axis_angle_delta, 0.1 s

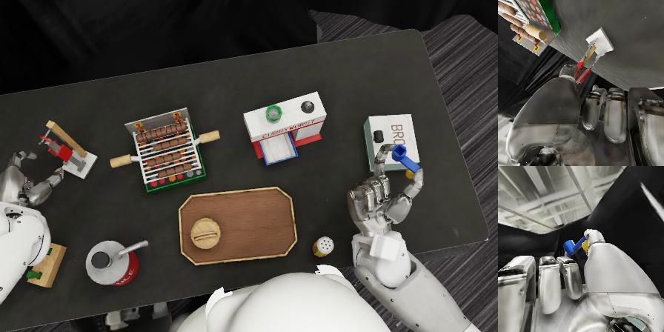R 409 -275 263, 39 -33 86, -81 -56 15, 55, tips -48 -69 202, -45 -137 202, -17 -80 100, 3 -81 93, 21 -87 83. L 511 467 125, 54 -35 -77, 55 84 0, 58, tips -41 70 200, -41 141 201, -12 80 100, 8 81 93, 26 87 83. Camera 179 44 1070, 30 -3 -95, -9 -100 0

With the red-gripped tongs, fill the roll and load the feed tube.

right position: 1.0 3.9 1.8; rotation: -0.87 -0.46 0.19 18.8; gripper: 1.2; ring: 0.0 0.0 0.0
left position: 0.0 0.0 0.0; rotation: 0.16 -0.52 -0.84 0.1; gripper: 5.7; thumb: 0.0 0.0 0.0; index: 0.0 0.1 0.0; middle: 0.0 0.0 0.0
